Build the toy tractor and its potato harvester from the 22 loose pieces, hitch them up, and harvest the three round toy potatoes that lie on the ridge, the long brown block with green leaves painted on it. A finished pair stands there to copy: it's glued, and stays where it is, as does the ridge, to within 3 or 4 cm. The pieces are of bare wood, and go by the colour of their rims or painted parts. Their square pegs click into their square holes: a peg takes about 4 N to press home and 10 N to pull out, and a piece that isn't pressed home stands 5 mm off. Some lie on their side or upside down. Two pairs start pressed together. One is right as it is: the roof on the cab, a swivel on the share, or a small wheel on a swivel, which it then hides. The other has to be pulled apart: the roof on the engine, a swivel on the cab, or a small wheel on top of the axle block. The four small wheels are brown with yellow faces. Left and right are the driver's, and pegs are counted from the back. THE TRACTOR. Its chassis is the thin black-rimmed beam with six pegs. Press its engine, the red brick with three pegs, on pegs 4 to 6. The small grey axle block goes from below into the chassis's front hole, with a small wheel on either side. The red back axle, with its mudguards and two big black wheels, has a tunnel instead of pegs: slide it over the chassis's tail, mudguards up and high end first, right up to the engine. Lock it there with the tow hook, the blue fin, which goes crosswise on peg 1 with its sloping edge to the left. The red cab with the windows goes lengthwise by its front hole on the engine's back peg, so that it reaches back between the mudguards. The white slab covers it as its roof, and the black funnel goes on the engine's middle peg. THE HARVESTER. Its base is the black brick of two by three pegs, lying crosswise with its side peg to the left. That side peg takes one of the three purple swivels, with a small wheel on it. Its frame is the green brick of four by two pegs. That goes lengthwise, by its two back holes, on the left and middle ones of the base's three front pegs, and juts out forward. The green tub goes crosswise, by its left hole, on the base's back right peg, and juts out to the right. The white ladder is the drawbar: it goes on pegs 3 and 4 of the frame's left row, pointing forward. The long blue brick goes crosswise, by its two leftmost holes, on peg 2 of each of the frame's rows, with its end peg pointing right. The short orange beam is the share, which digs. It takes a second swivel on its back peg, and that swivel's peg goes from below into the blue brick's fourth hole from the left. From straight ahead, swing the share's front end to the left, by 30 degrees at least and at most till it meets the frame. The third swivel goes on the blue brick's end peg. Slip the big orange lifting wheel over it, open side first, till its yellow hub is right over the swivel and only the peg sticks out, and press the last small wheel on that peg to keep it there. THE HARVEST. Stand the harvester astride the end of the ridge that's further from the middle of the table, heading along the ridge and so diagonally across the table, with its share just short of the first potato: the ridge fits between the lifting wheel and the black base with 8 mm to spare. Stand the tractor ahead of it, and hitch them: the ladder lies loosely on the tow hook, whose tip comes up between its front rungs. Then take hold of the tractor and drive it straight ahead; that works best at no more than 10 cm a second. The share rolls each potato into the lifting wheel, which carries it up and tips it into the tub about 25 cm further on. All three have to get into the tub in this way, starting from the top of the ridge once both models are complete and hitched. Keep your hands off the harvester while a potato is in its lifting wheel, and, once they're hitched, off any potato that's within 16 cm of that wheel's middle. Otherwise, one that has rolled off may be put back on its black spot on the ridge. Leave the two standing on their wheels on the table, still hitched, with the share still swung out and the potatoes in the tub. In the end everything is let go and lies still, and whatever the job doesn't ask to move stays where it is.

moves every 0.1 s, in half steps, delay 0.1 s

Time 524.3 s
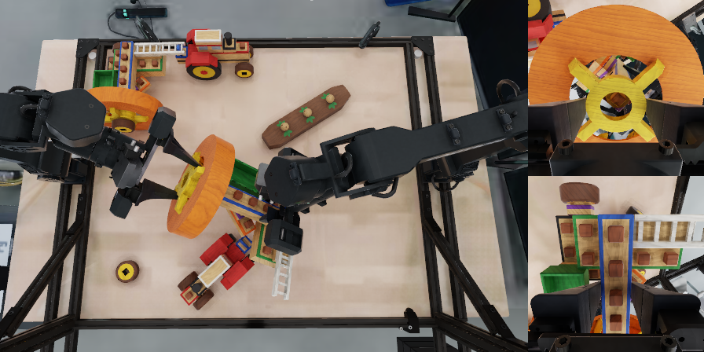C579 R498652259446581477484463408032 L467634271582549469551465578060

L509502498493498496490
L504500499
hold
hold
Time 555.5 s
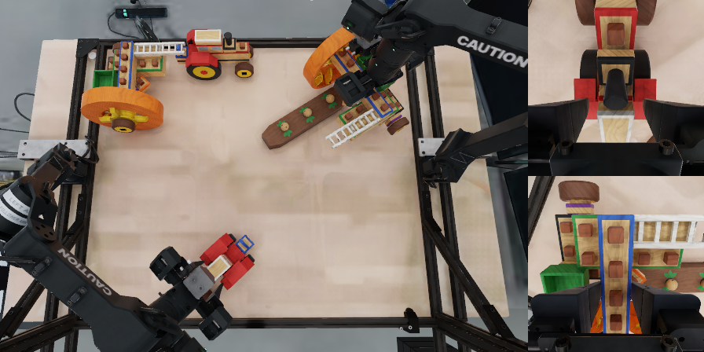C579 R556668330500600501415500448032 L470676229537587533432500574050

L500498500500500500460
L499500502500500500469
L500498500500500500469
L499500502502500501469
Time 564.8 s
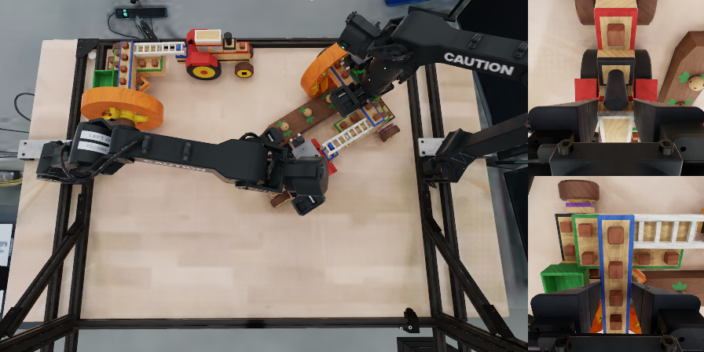C579 R556680329498600502415499447032 L519676286543586526447501585031

R502506501
hold
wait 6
R500502500500500500515
R500502500500500500515
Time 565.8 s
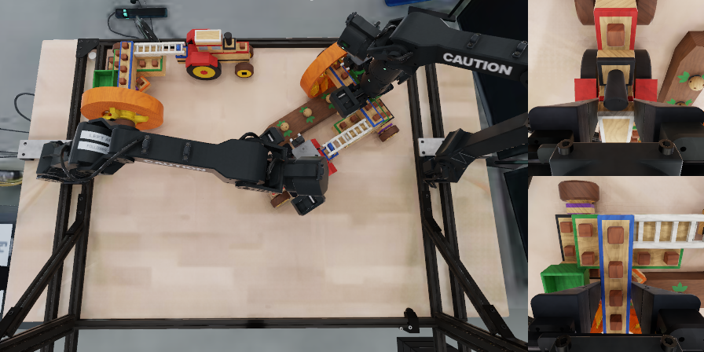C579 R556681329497600502415499447032 L519676286543586526447501585031

R500500500501500498513
hold
hold
hold
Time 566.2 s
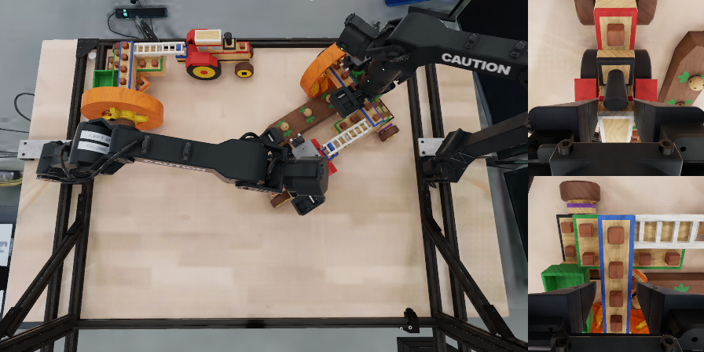C579 R556681330499600502415500447044 L519676286543586526447501585031

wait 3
R499464498
R497426495501500502500
R480400482504500507500
R468398468505500510500
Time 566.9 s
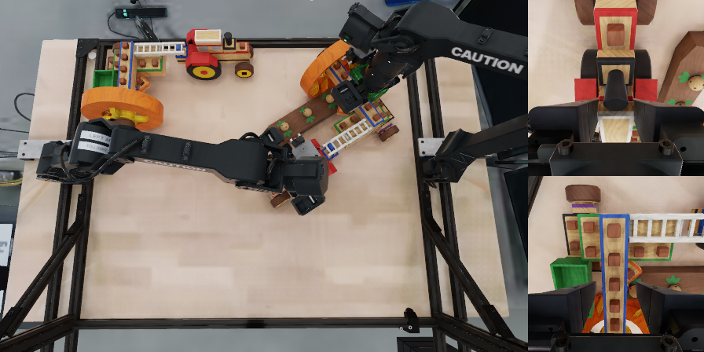C579 R555669328497600503415499447044 L519676286543586526447501585031

R461396455506500514500
R467398449506500514500
R475406449504500514500
R484414449502500513500
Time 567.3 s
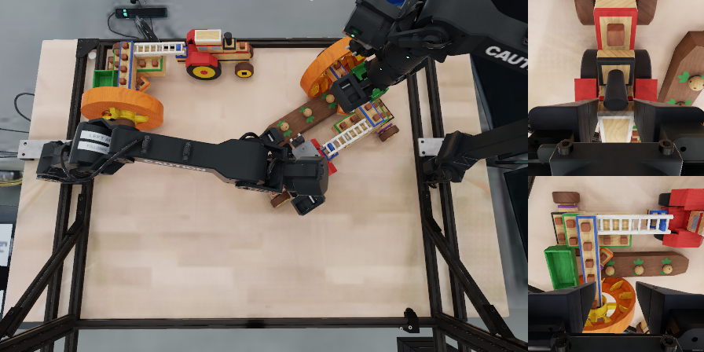C579 R548651320488599507416494446044 L519676286543586526447501585031

R494450469500500508500
R499484489
hold
hold
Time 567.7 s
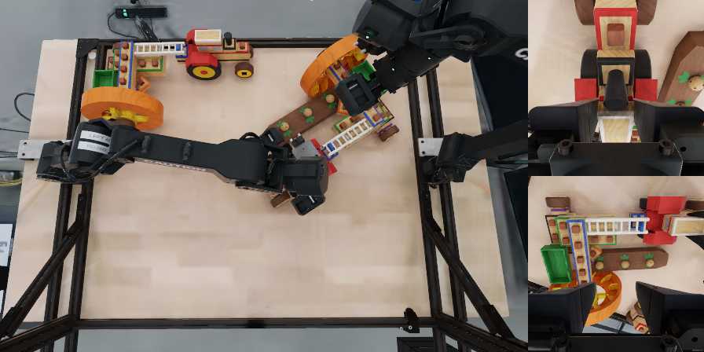C579 R547643316483598508416490447044 L519676286543586526447501585031

hold
L489502495499502502490
L478504489
L473504486
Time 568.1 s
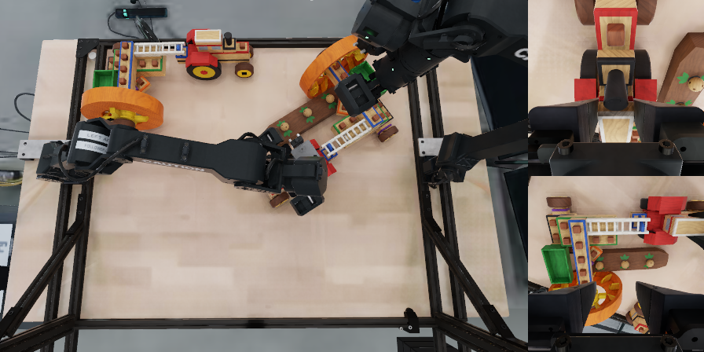C579 R547643316483598508416490447044 L518676286543587525447501585031

L481504488
L482502489
L477502485
L473504484
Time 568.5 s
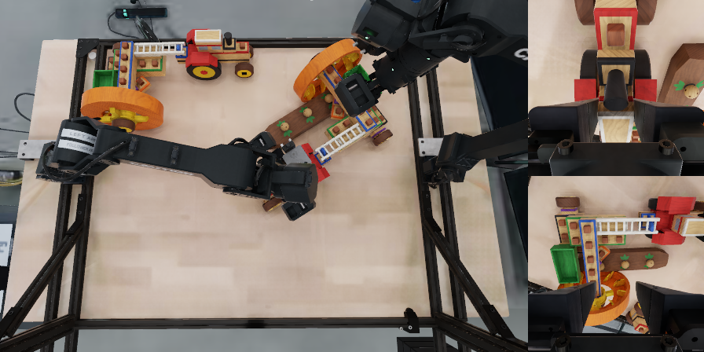C579 R547643316484598508416490447044 L514676283543587525448501585031

L481504488
L481504488
L477504487
L473504484
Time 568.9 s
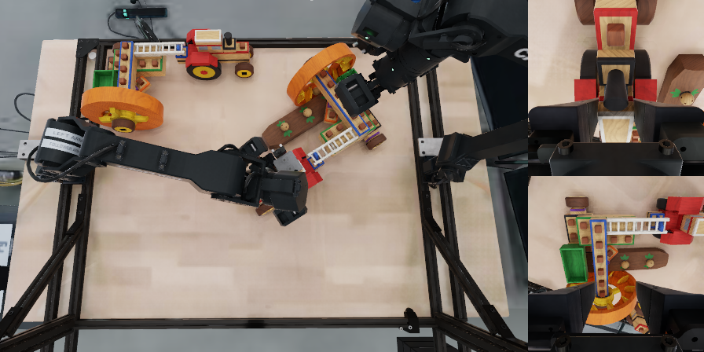C579 R547643316484598508416490447044 L509676280543587525448501585031

L479504487
L481504488
L477502485
L474504482
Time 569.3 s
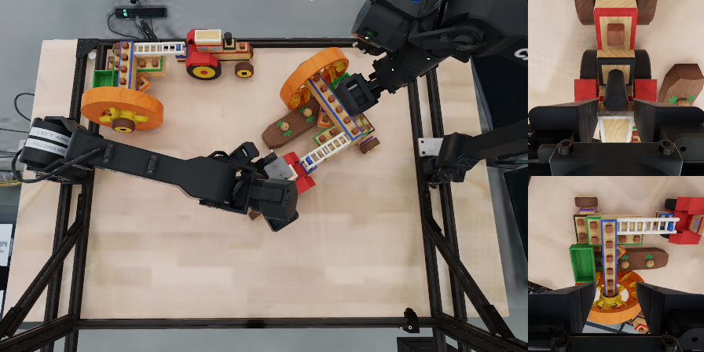C579 R547643316484598508416490447044 L505676278543587526448501585031

L479504487
L481502488
L477502487
L473504484
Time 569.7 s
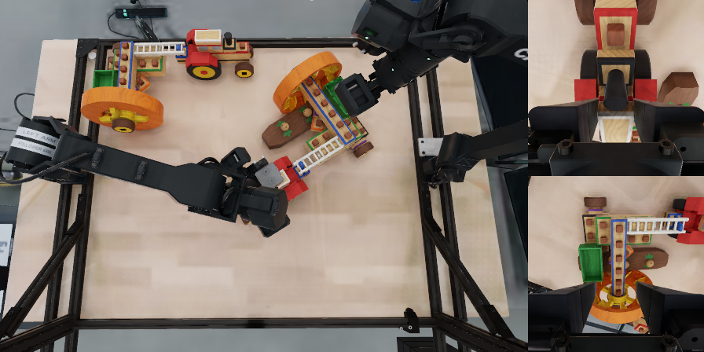C579 R547643316484598508416490447044 L501676275543587526448501585031

L481502488
L481504488
L477504485
L473504484
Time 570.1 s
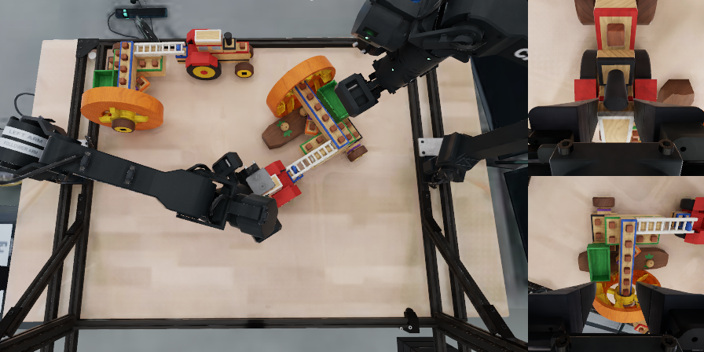C579 R547643316484598508416490447044 L497676273543586526448501585031

L479502487
L481504488
L477504485
L473504484
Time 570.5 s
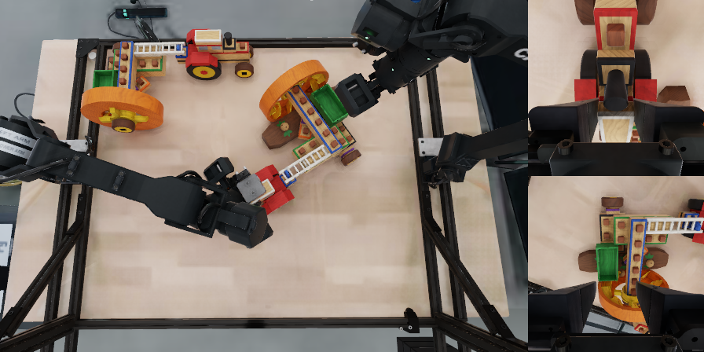C579 R547643316484598508416490447044 L492676270543586526448500585031

L481502488
L481502488
L477504487
L473504484
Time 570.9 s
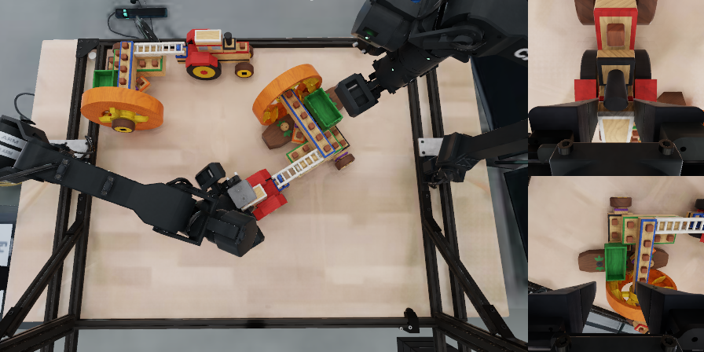C579 R547643316484598508416490447044 L488676267543586526448500585031

L479504487
L481502488
L477502485
L472504483
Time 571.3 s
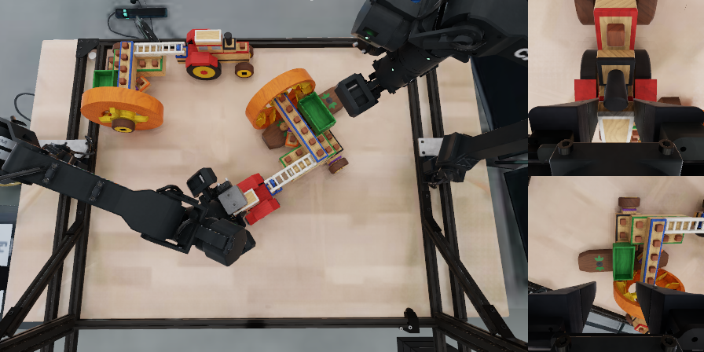C579 R547643316484598508416490447044 L484676265543586526448500585031

L479502487
L479504487
L477502487
L473504484
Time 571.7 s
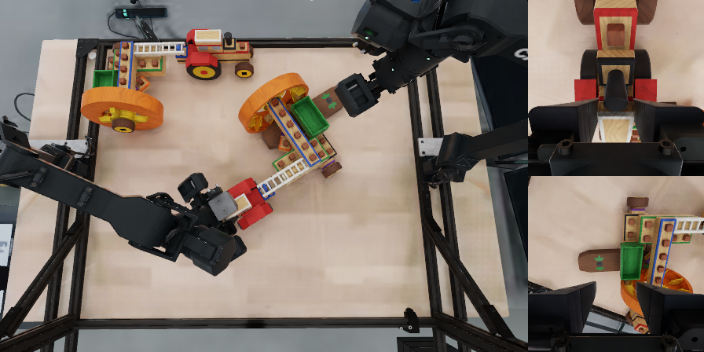C579 R547643316484598508416490447044 L480676262544586526448500585031

L481504488
L481502488
L477502485
L473502484
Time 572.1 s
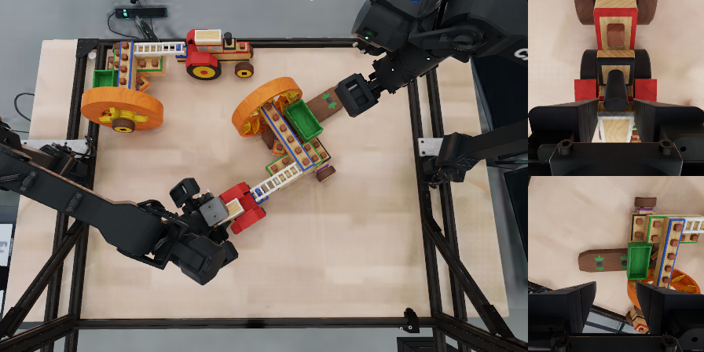C579 R547643316484598508416490447044 L476676259544586527448500585031

L479504487
L481504488
L477502487498500501490
L473502484
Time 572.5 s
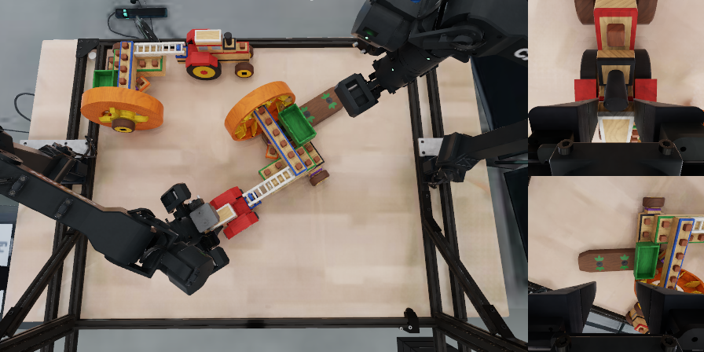C579 R547643316484598508416490447044 L471676257544586527448500585031

L479502487
L479504487
L477502485
L473502484
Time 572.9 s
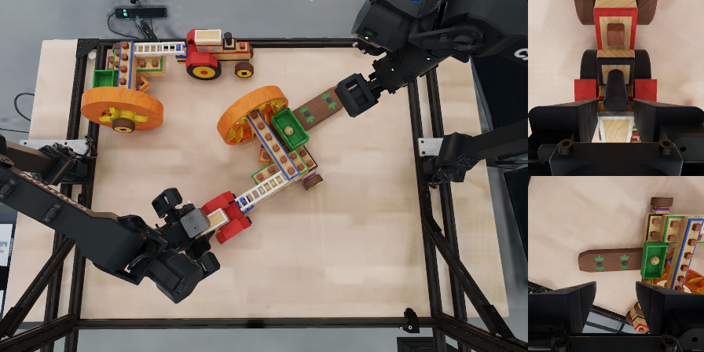C579 R547643316484598508416490447044 L467676254543586526448501585031

L481504488
L481502488
L477502485
L472504483
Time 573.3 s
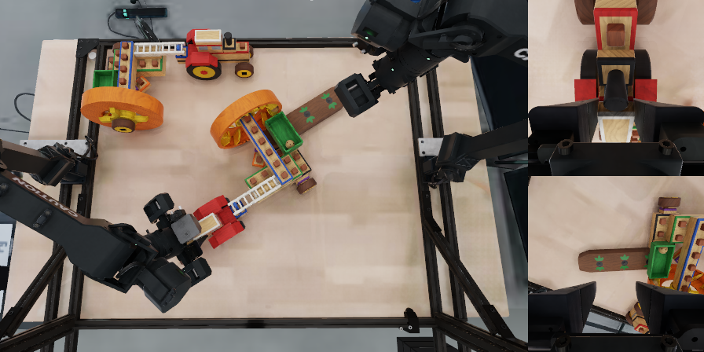C579 R547643316484598508416490447044 L463676251543586526448501585031

L481502488
L481502488
L477504485
L472504483
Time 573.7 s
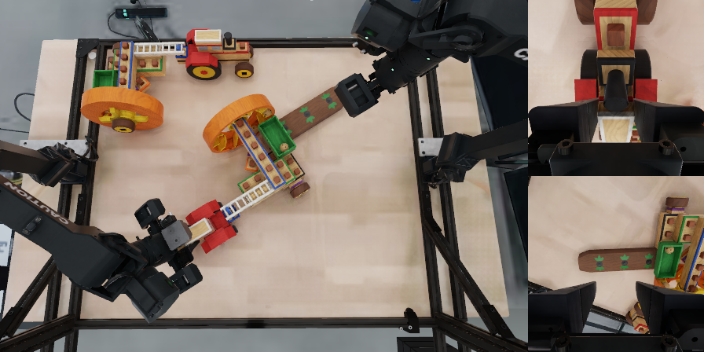C579 R547643316484598508416490447044 L459676249544586526448500585031

L479502487
L481502488
L477502487
L473504484
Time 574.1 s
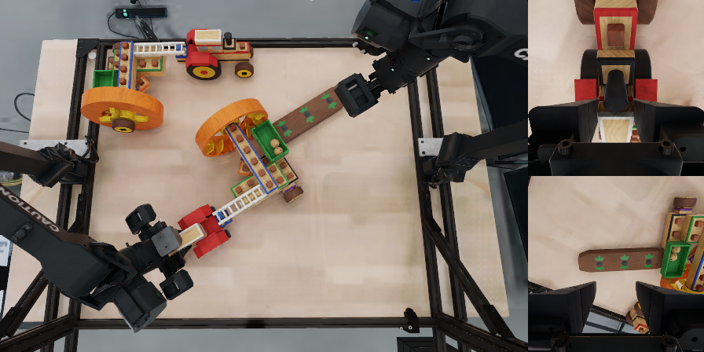C579 R547643316484598508416490447044 L454676246544586527448500585031

L481504488
L481502488
L475502486
L472504483
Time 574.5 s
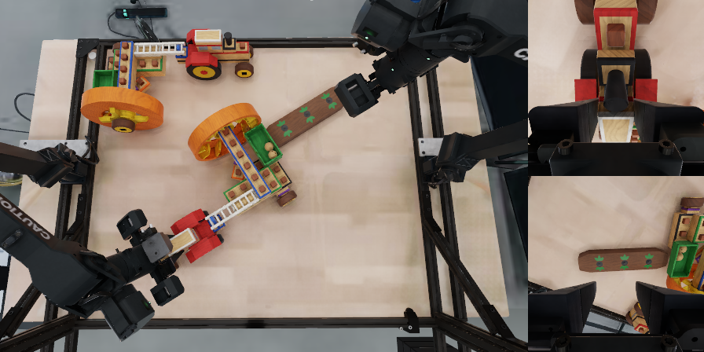C579 R547643316484598508416490447044 L450676244544586527448500585031

L481502488
L481502488
L477502485499500502490
L472502481
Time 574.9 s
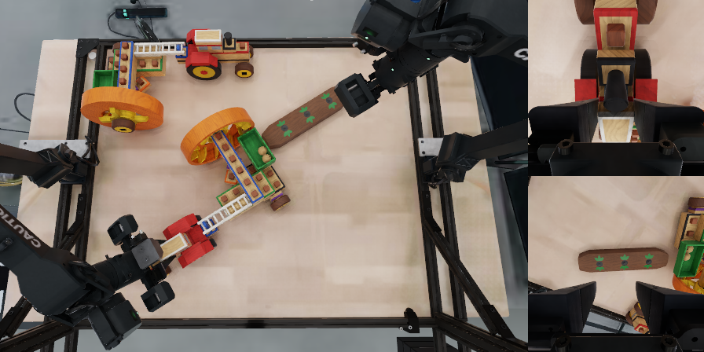C579 R547643316484598508416490447044 L446676241544586527448500585031

L481502488
L481502488
L479502487
L477502485
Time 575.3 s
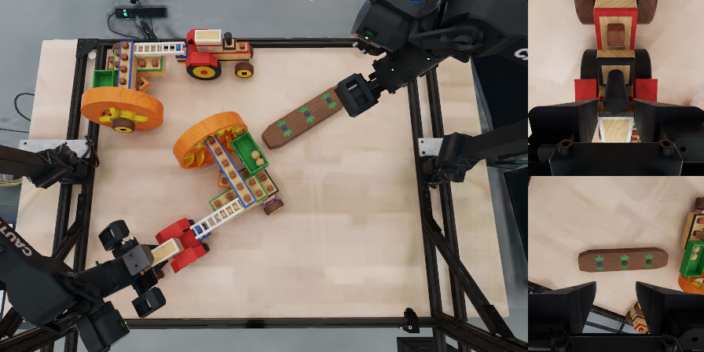C579 R547643316484598508416490447044 L442676238544586527448500585031

L479502487
L481502488
L482502489
L484500489
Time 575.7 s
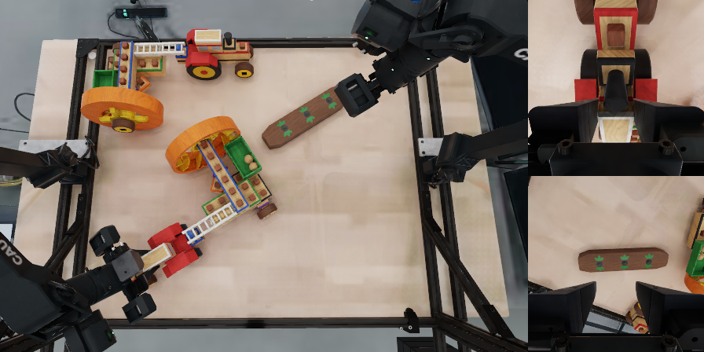C579 R547643316484598508416490447044 L438676236544586527448500585031

L486502492
L488502492
L490502493
L492502493
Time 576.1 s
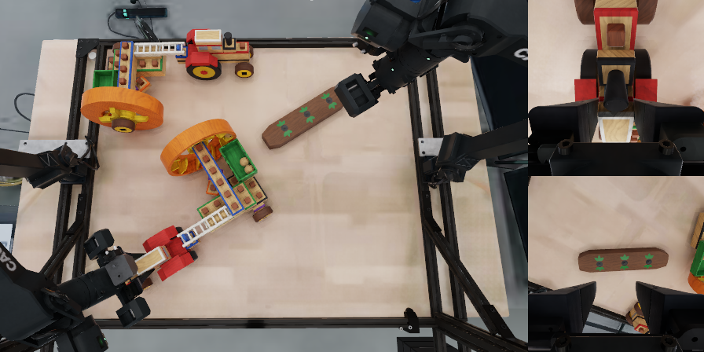C579 R547643316484598508416490447044 L435676234544586527448500585031

L491502495
L491502495
L492502493
L491502495
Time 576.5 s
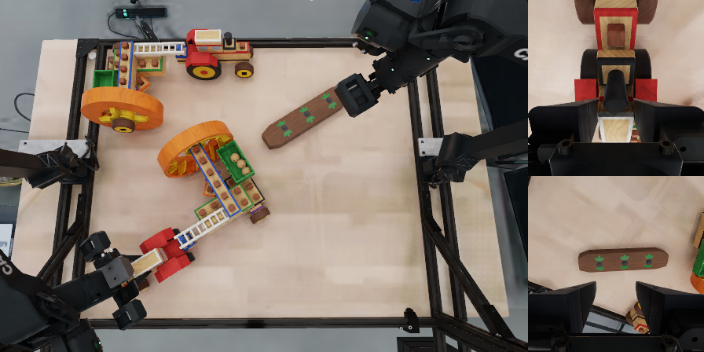C579 R547643316484598508416490447044 L434676233544586527448500585031

L492502493
L492502493
L492502493499500502490
L491502495
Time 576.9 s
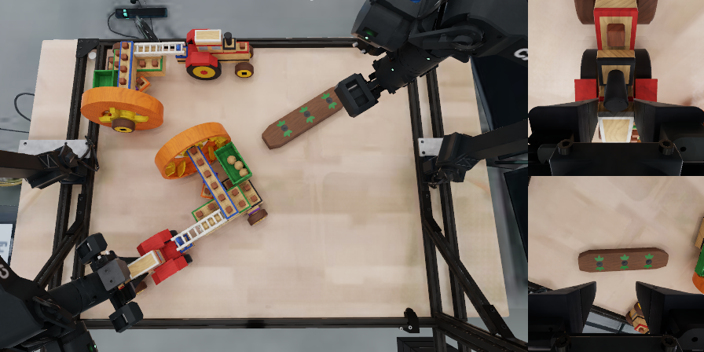C579 R547643316484598508416490447044 L432676232544586527448500585031

L491502495
L491502495
L491502495
L495502496
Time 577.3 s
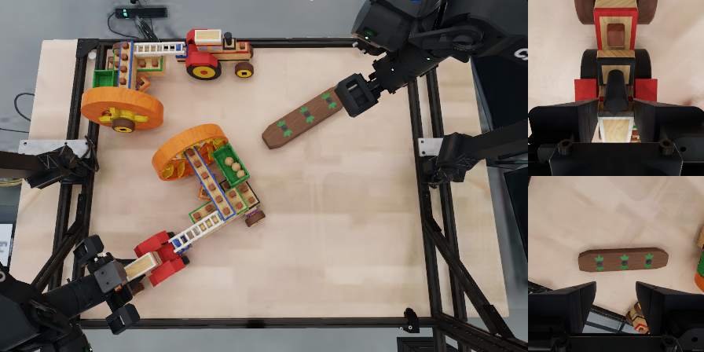C579 R547643316484598508416490447044 L431676231544586527448500585031

hold
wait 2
L501500498
hold
L500500500498500499521
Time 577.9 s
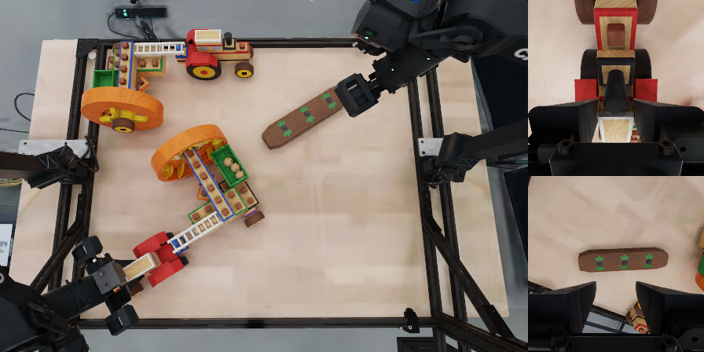C579 R547643316484598508416490447044 L430676231543586527447500585031

L500498500498500499521
L500500500500500500519
L502496501
hold
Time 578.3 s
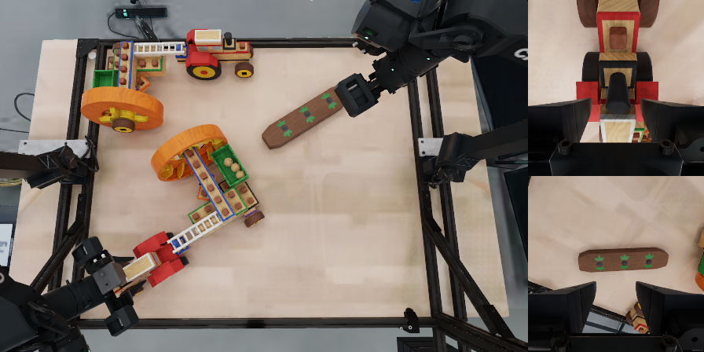C579 R547643316484598508416490447044 L430676231543587526447501585051

hold
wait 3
L484468489
L468434480
L479408506494500498500
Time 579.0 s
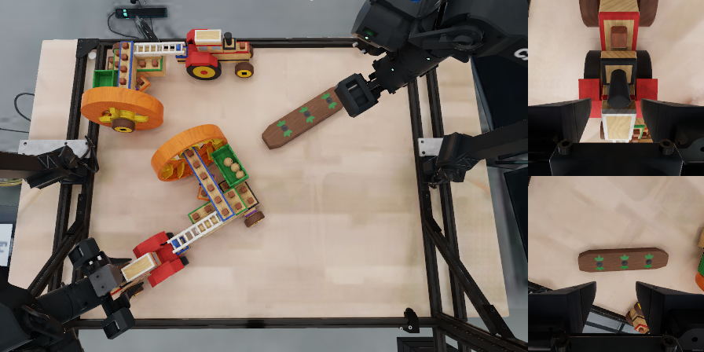C579 R547643316484598508416490447044 L428672229543586526448500585051

L500400542490500497500
L513404569489500495500
L512410579490500493500
L508424579492500493500
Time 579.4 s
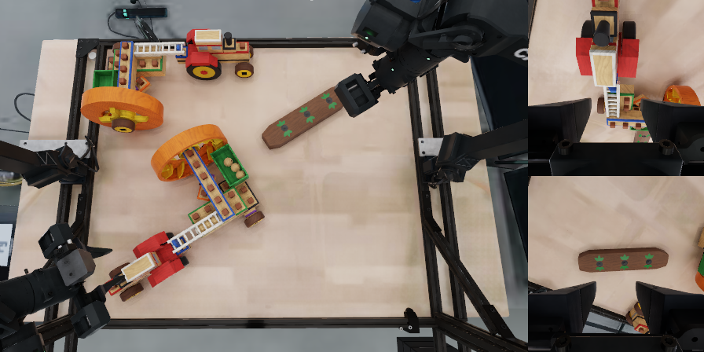C579 R547643316484598508416490447044 L428653238545587521447507585051

L503434574492500493500
L500462542495500496500
L502488513
hold
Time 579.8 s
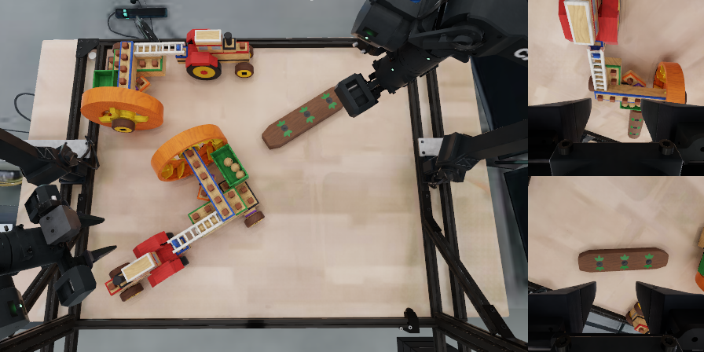C579 R547643316484598508416490447044 L429642249548586517448512584051

hold
hold
hold
hold
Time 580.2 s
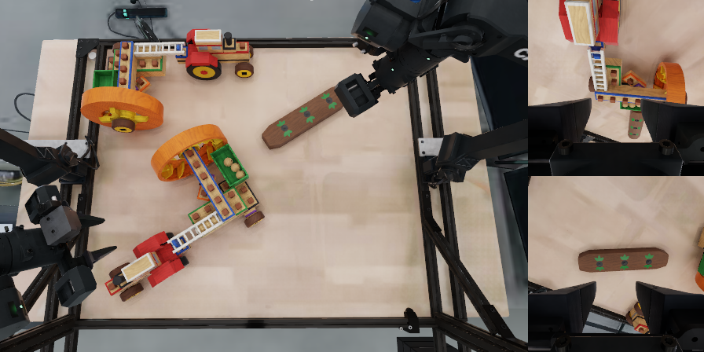C579 R547643316484598508416490447044 L429642249548586517448512584051

hold
hold
hold
hold
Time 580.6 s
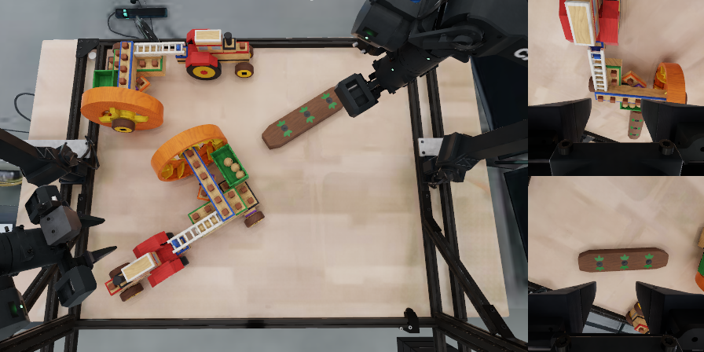C579 R547643316484598508416490447044 L429642249548586517448512584051

hold
hold
hold
hold
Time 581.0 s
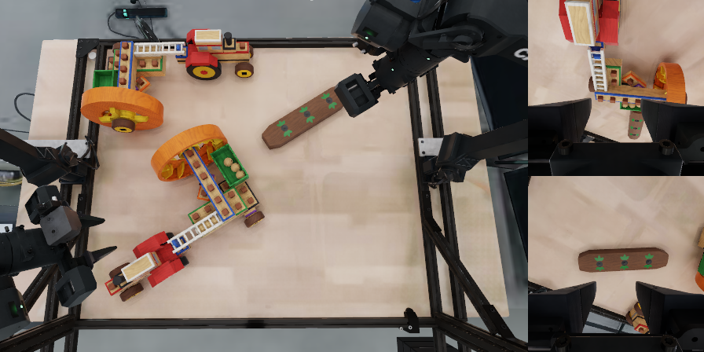C579 R547643316484598508416490447044 L429642249548586517448512584051

done
